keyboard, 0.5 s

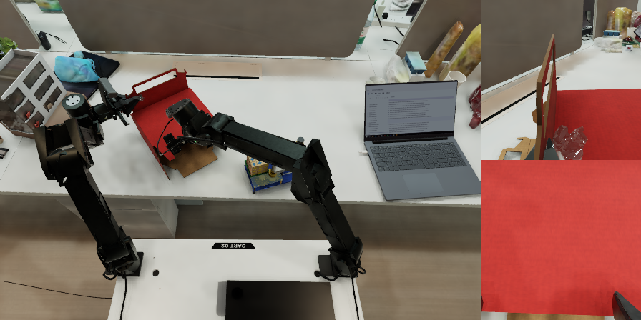R -159 726 546, -40 72 56, 80 -2 60, 89. L -324 692 667, 81 1 58, 58 4 -81, 3. Camera 869, 1 85 53, 100 -2 0

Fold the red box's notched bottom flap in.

R> a6 f35 w14 i1 e1 L> a1 f1 w1 k1 q1 x3
